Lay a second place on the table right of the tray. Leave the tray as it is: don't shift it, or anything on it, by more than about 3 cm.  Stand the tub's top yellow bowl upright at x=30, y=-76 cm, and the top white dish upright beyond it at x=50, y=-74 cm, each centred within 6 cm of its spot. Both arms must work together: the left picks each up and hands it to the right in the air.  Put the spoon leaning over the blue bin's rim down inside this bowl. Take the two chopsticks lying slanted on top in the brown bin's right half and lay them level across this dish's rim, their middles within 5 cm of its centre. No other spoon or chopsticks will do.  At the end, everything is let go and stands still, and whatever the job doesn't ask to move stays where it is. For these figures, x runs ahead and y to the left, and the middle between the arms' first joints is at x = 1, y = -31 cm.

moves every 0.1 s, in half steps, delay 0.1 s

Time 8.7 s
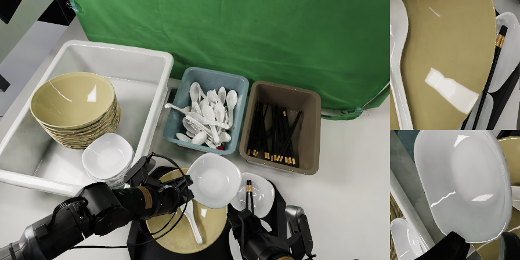C562 R517641270465569563529572437031 L498642288556577530567436538002

R481530546497500495500
R484532541
R489528532
R494522526
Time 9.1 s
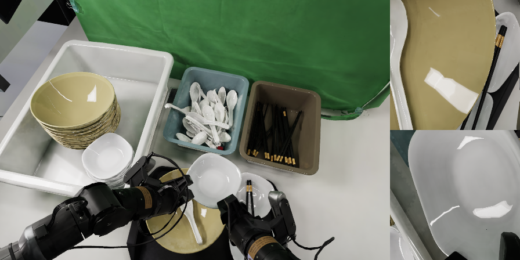C562 R512647277466572561532570436031 L498642288557577530567436538002

R500512516501502498469
R504504509501502498469
R505500505502502500484
R505500503
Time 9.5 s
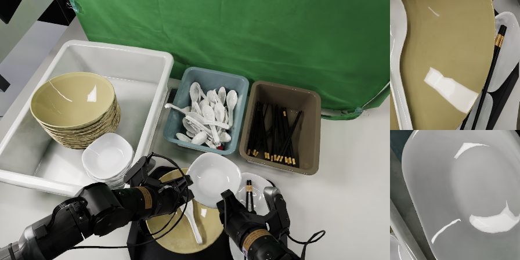C562 R512649279467572561530570435003 L498642288557577530567436537003

R505500503
R505500503
R504500501
hold
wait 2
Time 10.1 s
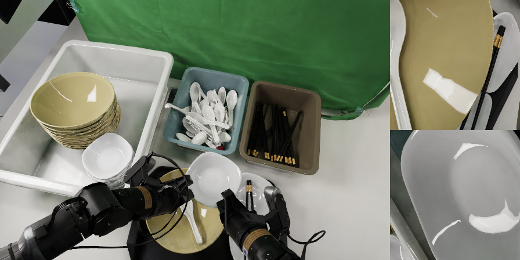C562 R512649280467571562530570435003 L498642288557577530567436537002

hold
hold
L500502500498500500520
L500502500498500500520
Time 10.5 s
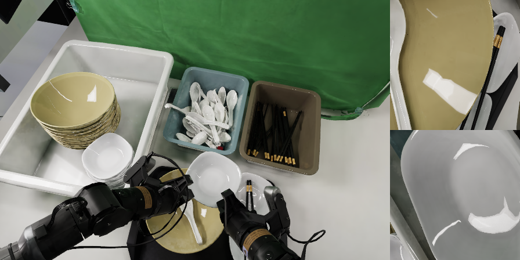C562 R512649280467571562531570436003 L498642288557577530567436537005

L500502498498500500513
R500496500497506505498
R500496500497506505498
R500496500497504505498
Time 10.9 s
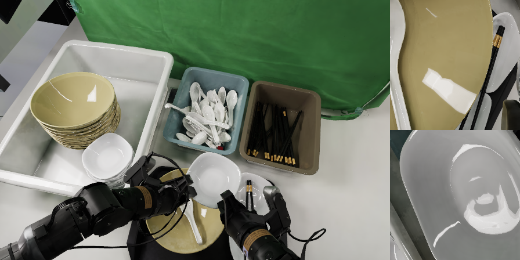C562 R512650280467572562534570437003 L498642288557577530567436537021

L493492496
R498496500 L488484493
R498496500 L463462491500496500500
R498496500 L442444490500490500500
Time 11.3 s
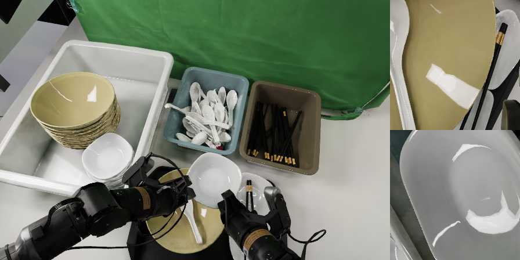C562 R512650279467572561532569436003 L497640287556577529567436538021

R511498503500504500498 L407438509499472502500
R523498509500506500498 L383442528497456505500
R556500517500516502498 L367450544496444507500
R583502524502522501498 L360454548494438508500
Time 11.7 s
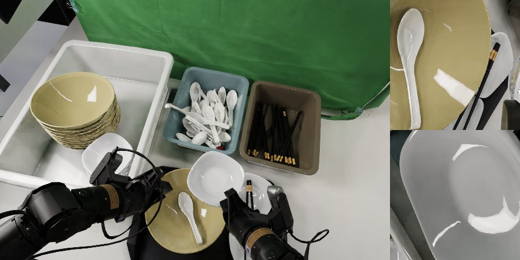C562 R515649281469572562530570435003 L482630289551578537560437549021

R616506532502530501498 L357460553494436510500
R636508540504536501498 L355464556494438510500
R647508543504540501498 L356472559494442510500
R649508542504540501498 L357476563494446510500
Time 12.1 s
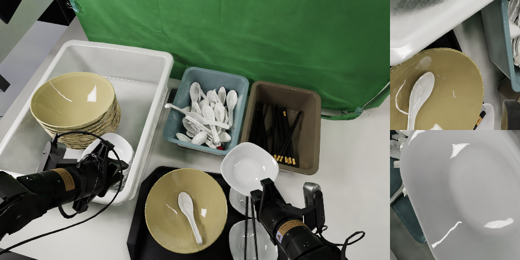C562 R535649287481571568516570431003 L457623300532581549541441570021

R650514538504540501498 L360486567495450512500
R652524536504540501498 L365496571491454513500
R652534531502542501498 L370506574488458511500
R653540527502544501498 L373510576488460511500
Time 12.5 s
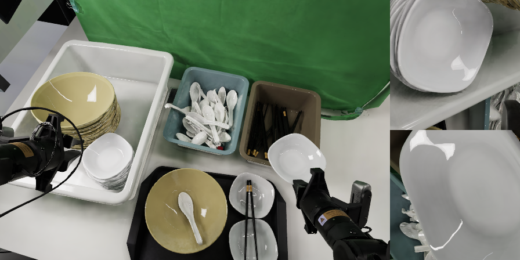C562 R560651293497569572498572431003 L432619312511583554521445581021

R653550517500546500498 L392520571492468510500
R654554512500546500498 L409528564494474508500
R650558507500544500498 L442530548496484507500
R648562506500542502498 L464528538499492504500
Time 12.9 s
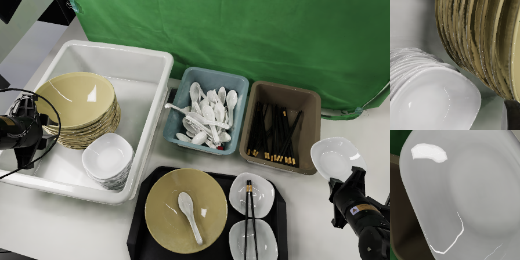C562 R586659296516570569478571433003 L415623323499586550507450586021

R631570506502536501498 L481518523
R617578505504532501498 L489512515
R582594504504520499498 L494510508
R552604501503512497498 L495510505
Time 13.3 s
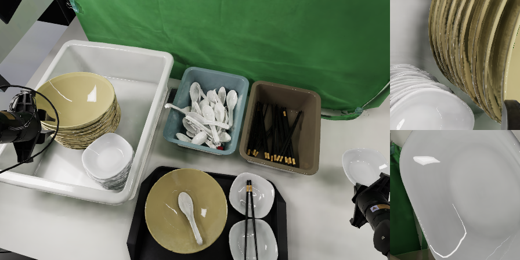C562 R607671296529571564463570439003 L412624326497586551506449586021

R527602499 L495510505
R514596497 L495512505
R508568498 L495510505
R504544499 L497506503
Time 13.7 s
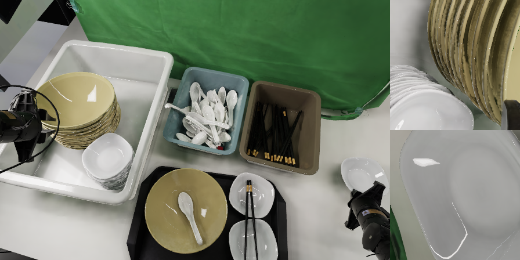C562 R612687296532571563461571441003 L412625326497586551506450586021

R501524498 L498502500
R500512498
R497510497
R497510497
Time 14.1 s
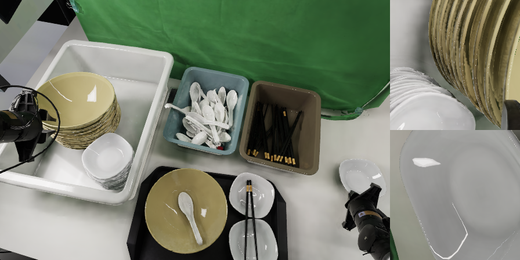C562 R613690296533570564462572441003 L412626327496586550506450586021

R497510497
R497510495
R497508497
R500506498
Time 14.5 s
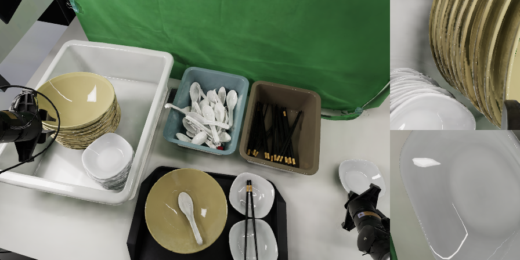C562 R613691296533570564462572441003 L412626327496586550506450586021

hold
hold
hold
hold
